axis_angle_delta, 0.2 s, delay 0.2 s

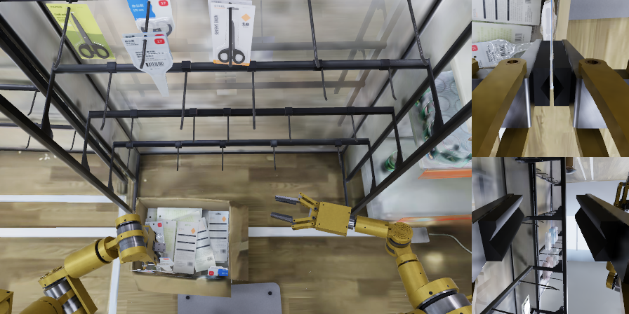R 369 -179 620, 30 93 -21, -95 32 3, 44. L 241 222 509, -12 0 -99, -99 4 12, 2. Camera 68 -50 1909, 35 -1 -94, -5 -100 -1

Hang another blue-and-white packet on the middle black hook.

right position: 0.2 -0.1 0.0; rotation: -0.38 -0.11 -0.92 0.2; gripper: 4.5
left position: 1.2 -0.1 -0.1; rotation: 0.49 0.59 -0.64 0.5; gripper: 0.0
